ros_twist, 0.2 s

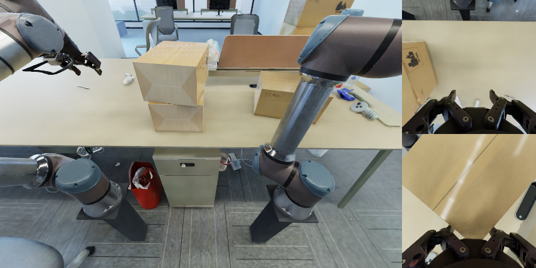R 548 -650 135, 0 0 -100, 91 42 0, 87. L 376 476 247, 47 0 -89, -1 100 -1, 88. Camera -278 -18 514, 72 1 -69, 1 -100 0

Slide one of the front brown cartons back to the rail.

right_twist: {linear: {x: -0.056, y: 0.028, z: 0.000}, angular: {x: 0.00, y: 0.00, z: -0.13}}
right_gripper: {position: 0.088}
left_twist: {linear: {x: 0.000, y: 0.000, z: 0.000}, angular: {x: 0.00, y: 0.00, z: 0.00}}
left_gripper: {position: 0.088}
